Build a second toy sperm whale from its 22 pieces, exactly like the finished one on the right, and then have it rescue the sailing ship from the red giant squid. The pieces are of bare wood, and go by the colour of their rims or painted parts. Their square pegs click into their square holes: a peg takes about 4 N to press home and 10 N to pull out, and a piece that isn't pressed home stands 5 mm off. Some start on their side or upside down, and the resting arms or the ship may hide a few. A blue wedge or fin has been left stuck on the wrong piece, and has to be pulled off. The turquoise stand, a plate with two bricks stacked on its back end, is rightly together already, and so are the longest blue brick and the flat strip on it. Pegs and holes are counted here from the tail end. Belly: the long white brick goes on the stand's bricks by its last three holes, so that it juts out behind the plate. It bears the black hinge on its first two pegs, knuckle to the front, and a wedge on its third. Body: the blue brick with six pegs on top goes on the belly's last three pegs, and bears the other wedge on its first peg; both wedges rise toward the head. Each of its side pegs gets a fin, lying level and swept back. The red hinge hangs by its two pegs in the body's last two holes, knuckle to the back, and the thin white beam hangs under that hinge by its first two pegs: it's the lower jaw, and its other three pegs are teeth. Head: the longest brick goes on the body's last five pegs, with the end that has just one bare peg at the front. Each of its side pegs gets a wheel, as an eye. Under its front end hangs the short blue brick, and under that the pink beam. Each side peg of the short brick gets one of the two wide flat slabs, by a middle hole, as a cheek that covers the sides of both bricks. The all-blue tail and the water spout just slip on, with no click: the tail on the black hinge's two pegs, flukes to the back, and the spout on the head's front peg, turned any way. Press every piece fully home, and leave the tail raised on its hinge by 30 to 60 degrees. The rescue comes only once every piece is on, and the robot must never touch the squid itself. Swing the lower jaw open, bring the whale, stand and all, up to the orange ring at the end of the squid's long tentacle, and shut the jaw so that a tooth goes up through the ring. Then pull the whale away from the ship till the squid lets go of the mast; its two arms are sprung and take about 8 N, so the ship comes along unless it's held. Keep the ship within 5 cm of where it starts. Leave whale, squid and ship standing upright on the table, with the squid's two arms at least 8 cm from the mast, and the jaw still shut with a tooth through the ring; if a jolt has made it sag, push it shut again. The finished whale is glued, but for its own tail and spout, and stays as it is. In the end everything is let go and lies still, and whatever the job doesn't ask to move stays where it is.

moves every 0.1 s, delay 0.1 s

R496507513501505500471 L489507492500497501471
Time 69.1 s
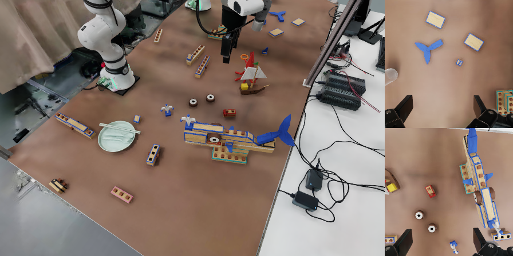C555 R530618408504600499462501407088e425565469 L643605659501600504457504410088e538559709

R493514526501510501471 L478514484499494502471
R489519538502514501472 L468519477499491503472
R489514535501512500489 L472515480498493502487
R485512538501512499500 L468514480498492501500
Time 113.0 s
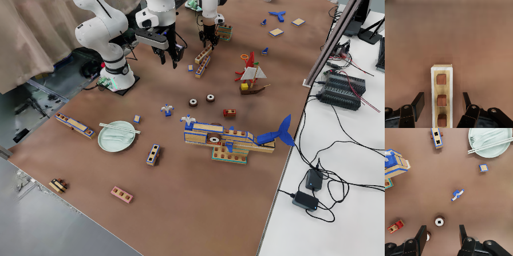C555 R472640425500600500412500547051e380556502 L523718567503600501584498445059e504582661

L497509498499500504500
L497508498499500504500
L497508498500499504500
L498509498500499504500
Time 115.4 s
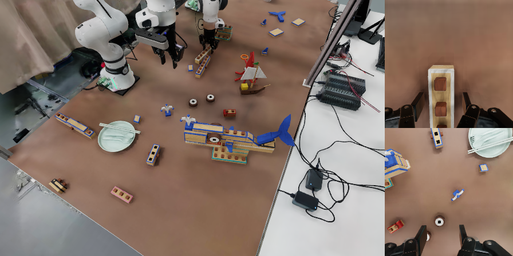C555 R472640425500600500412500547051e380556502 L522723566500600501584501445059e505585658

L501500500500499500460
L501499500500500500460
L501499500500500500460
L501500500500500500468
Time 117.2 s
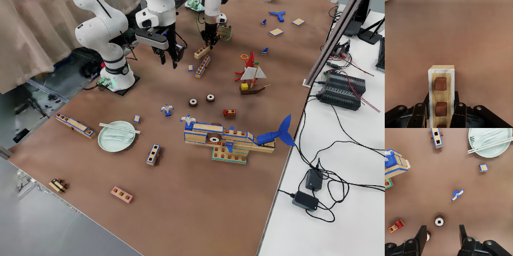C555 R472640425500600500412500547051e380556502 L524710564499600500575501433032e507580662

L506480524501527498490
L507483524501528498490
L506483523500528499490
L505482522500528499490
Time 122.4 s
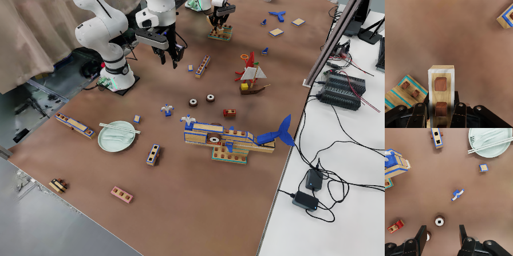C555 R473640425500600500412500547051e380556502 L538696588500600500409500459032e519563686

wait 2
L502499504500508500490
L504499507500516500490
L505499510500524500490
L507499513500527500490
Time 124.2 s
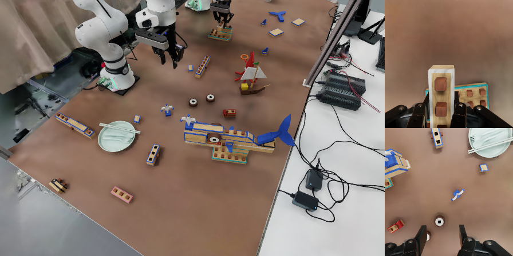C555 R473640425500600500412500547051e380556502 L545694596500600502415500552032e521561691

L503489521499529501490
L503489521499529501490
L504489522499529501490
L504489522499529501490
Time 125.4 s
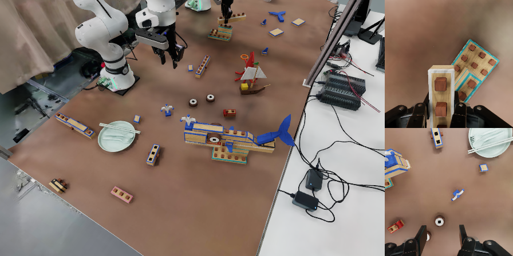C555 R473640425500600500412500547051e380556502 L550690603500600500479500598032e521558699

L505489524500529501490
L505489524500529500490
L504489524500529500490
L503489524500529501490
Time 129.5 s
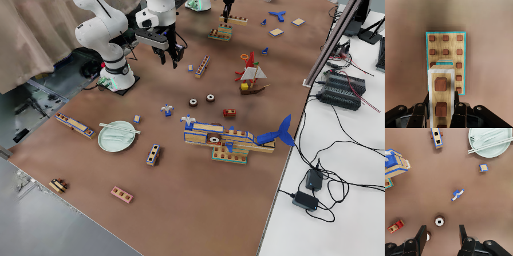C555 R473640425500600500412500547051e380556502 L553694613500600500533500594032e522557703

L502512497
L502513496
L502515495
L502514494
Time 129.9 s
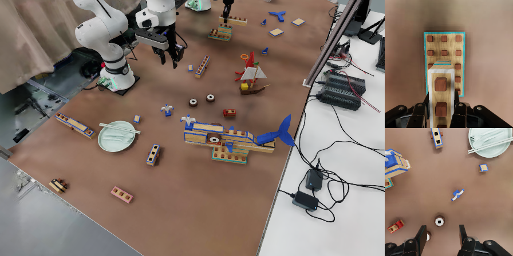C555 R473640425500600500412500547051e380556502 L553696614500600499533501594032e522557703

L502513494
L502511494
L502509494
L502508494
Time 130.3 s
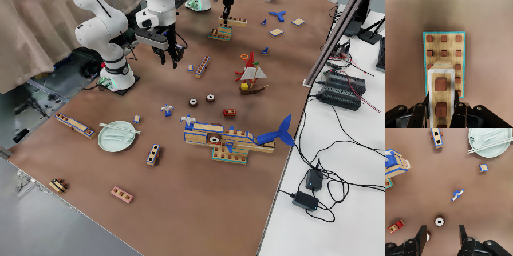C555 R473640425500600500412500547051e380556502 L553697614500600499533501594032e522557702

L503508494
L502507495
L502506495
L502503495
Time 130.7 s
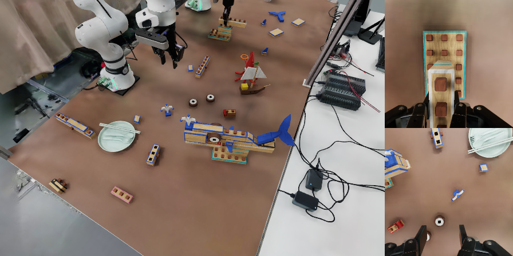C555 R473640425500600500412500547051e380556502 L553699614500600499533501595032e522558700

L502500496
L501498497
L500498499
L499498501
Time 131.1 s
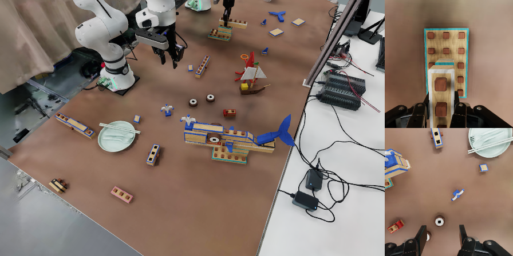C555 R473640425500600500412500547051e380556502 L554699612500600499533501595032e522558699

L499499502
L499499502
L499499502
L499499502
L499499502
L499499502
L499499502
L499499502
L499499501
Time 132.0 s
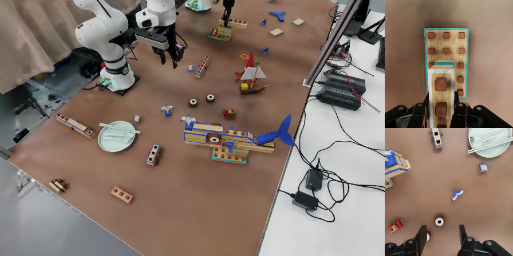C555 R473640425500600500412500547051e380556502 L554699612500600499533500595032e522558698

L499498501
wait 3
L500501500
L500504500
L500506499
L500506499
L500506499
L500506500
L501506500
L501506500
L501506499
L501504499
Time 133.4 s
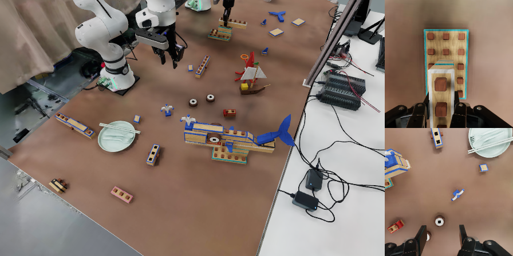C555 R473640425500600500412500547051e380556502 L554700613500600500532500595032e522558698

L501503498
hold
hold
hold
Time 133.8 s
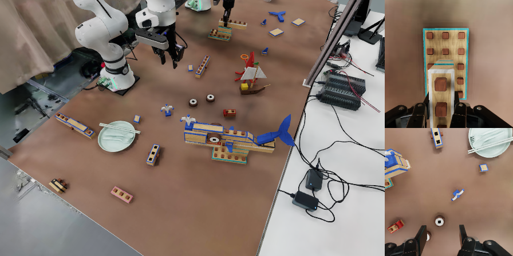C555 R473640425500600500412500547051e380556502 L554701612500600500532500595032e523559697

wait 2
L500502500
L499505501
L498508504
L498510506
L497512508502501500490
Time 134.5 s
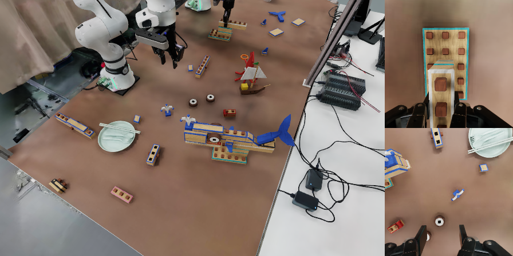C555 R473640425500600500412500547051e380556502 L554702612501600499532501595032e523559697

L496514511503501501490
L496516513504501501490
L495518514504501501490
L495520515504501501490
L495522517505501501490
L494524519506501502490
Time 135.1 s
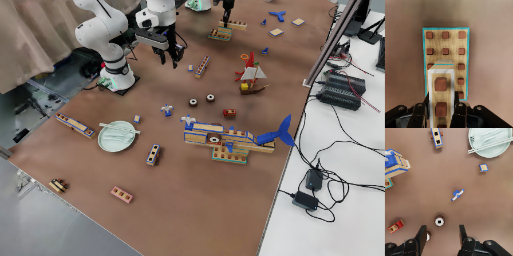C555 R473640425500600500412500547051e380556502 L554702612501600498532501595032e523559697

L494525520506501502490
L494525520506501502490
L494524520506501502490
L494524520506501502490
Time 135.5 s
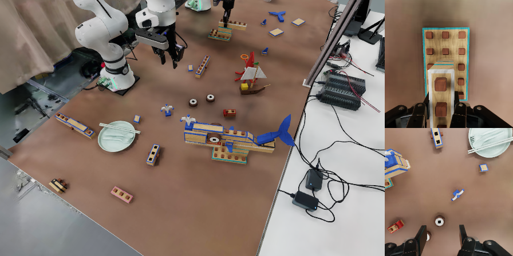C555 R472640425500600500412500547051e380556502 L554703612501600498532501595032e523559696

L494523520506501502490
L494523520506501501490
L494523520506501501490
L494523520506501501490
L494523520506501501490
L493525521507501502490
L493527522508501502490
L493529524509501502490
L493530524509501502490
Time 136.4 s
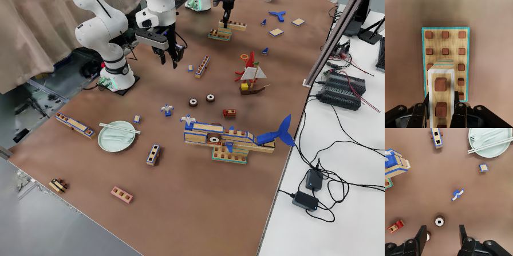C555 R472640425500600500412500547051e380556502 L554703613500600498532501595032e523559697

L493530524509501502490
L493530524509501502490
L493530524509501502490
L493530524509501502490
L493530524509501502490
L493530524509501502490
L493530524509501502490
L493530524509501502490
L496511512505500501490
L500491500500500500490
L498471500500498500490
L497451499500496500490
L493452497500488500490
L489458495501482500490
L487473496501477499490
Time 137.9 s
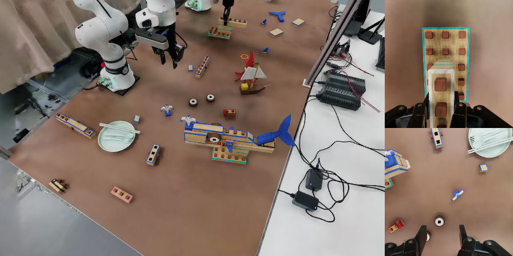C555 R472640425500600500412500547051e380556502 L552695610499600497523503597032e522558700

L486485496502475499490
L487491495503474498490
L488493494503474498490
L489493492503474498490
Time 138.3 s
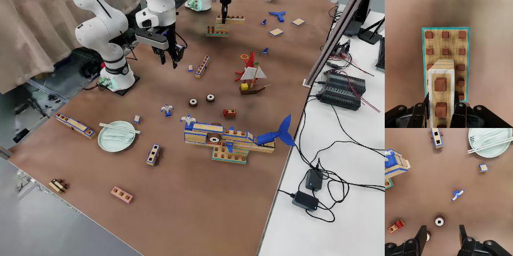C555 R472640425500600500412500547051e380556502 L546693609499600497496503600032e520557703

L490494491503474498490
L491494490503474498490
L492495489503474498490
L492496489503474498490
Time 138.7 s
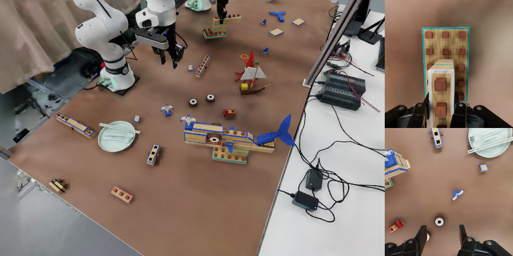C555 R472640425500600500412500547051e380556502 L541693606499600496466503594032e520557701

L491496489503474498490
L491497489503474498490
L491496488504474498490
L491496488504474498490
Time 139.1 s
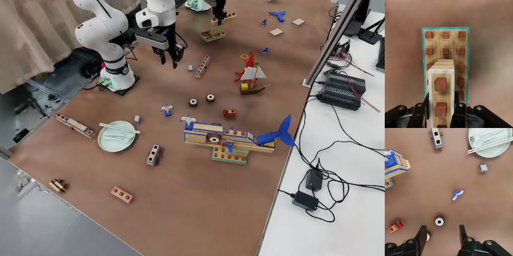C555 R472640425500600500412500547051e380556502 L537693603499600497445502583032e519558700

L491496488503474498490
L491496488503473497490
L491496488503473497490
L492496489503475497490
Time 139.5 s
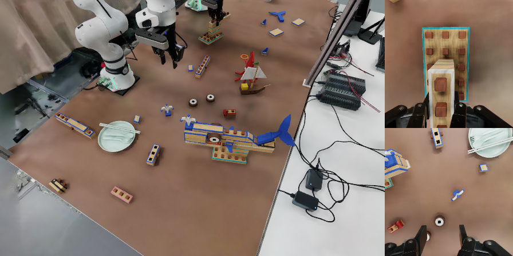C555 R472640425500600500412500547051e380556502 L533694600499600497424501565032e518558697

L494496489503478498490
L496496491503482498490
L500495493503488498490
L500495494503489498490
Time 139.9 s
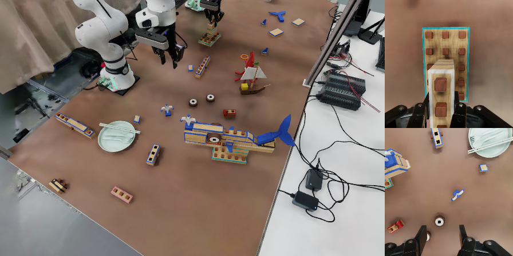C555 R472640425500600500412500547051e380556502 L529694598499600498412501548032e517559695

L499495494503488498490
L497495493503486498490
L496495493503487498490
L498494494503491498490
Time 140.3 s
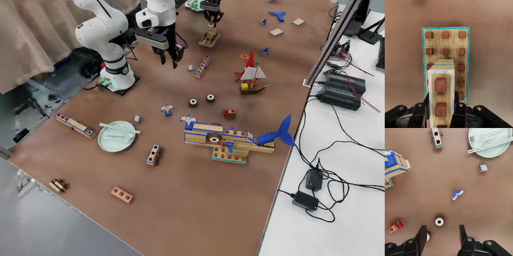C555 R472640425500600500412500547051e380556502 L528695597500600498407500538032e517559694

L501494496503495498490
L503494497502497498490
L504494498502498498490
L504494498502499498490
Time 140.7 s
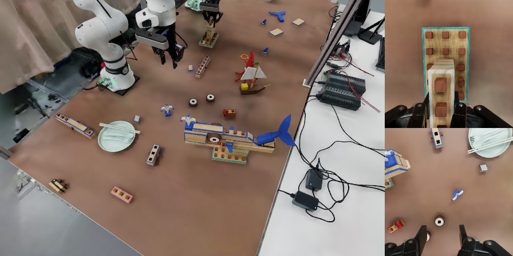C555 R472640425500600500412500547051e380556502 L527695596500600499406500534032e517560693

L504494498502499498490
L504494498502500498490
L504496499
L503498500
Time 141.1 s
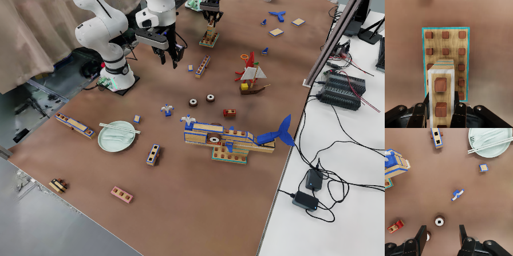C555 R472640425500600500412500547051e380556502 L528693595501600500406501534032e517560693

L502500500
hold
hold
hold
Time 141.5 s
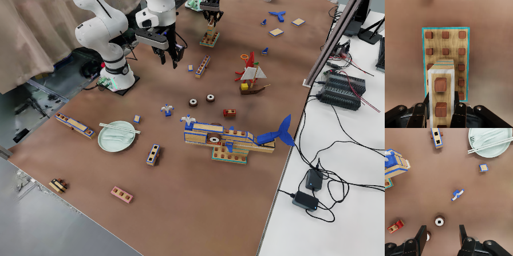C555 R472640425500600500412500547051e380556502 L528693596501600501406501533032e517560693

L496501497500492500490
L492501494500484500490
L487501491500478500490
L484502490500475500490
L483502489500475500490
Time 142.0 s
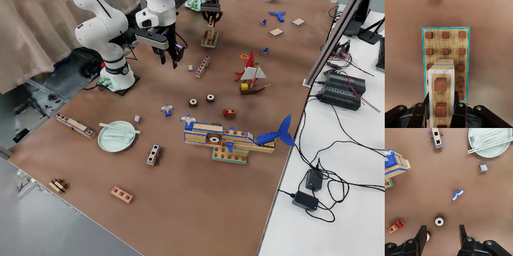C555 R472640425500600500412500547051e380556502 L526693594501600501401501515032e517560692

L482502489500474500490
L482502489500474500490
L482501489500474500490
L482501489500474500490
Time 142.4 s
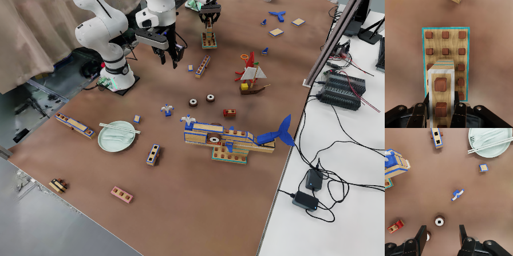C555 R472640425500600500412500547051e380556502 L521694590502600501401502484032e515561689

L483501489500474501490
L483502489500474501490
L483502490500474501490
L482502490500474501490
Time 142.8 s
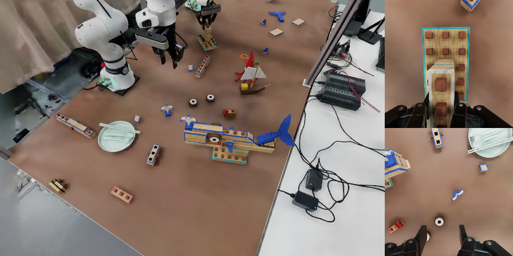C555 R472640425500600500412500547051e380556502 L517694588502600501408502462032e514562687

L481502490500474502490
L481501489500473502490
L481501489500473502490
L481501489500473502490
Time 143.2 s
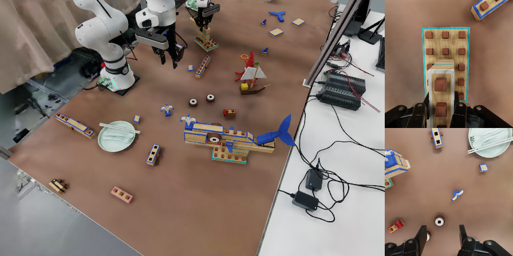C555 R472640425500600500412500547051e380556502 L512695584503600502423503436032e512564684

L481501489500473503490
L480502489500473503490
L481502489500473503490
L484508491500478502490
